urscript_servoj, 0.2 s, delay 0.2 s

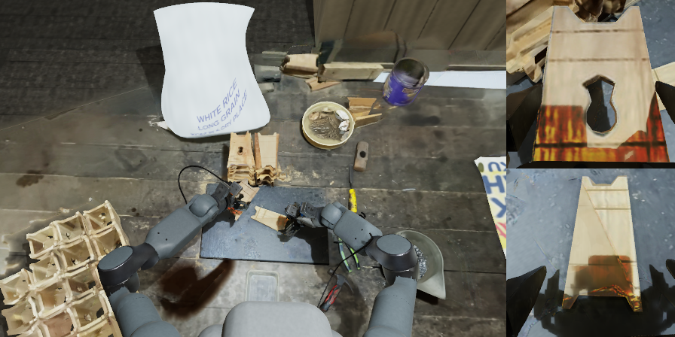R joints -7 67 -80 44 54 5 -31, 537 -58 67, 18 60 -78, 96 -28 1, 101. L joints 16 -55 48 -66 -58 25 4, 611 113 143, 48 -39 -79, -61 -79 2, 91. Camera 55 27 1548, 44 3 -90, 4 -100 -1
servoj([-0.1259, 1.1779, -1.3911, 0.7599, 0.9506, 0.0884, -0.5358]) # right
rq_move(2) # right
servoj([0.2797, -0.9599, 0.8313, -1.1489, -1.0206, 0.4448, 0.0730]) # left
rq_move(26) # left

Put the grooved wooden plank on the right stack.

servoj([-0.1682, 1.2605, -1.3869, 0.6257, 0.9571, 0.1209, -0.5637]) # right
rq_move(1) # right
servoj([0.2983, -0.8838, 0.7183, -1.3992, -1.1694, 0.5950, -0.1902]) # left
rq_move(73) # left
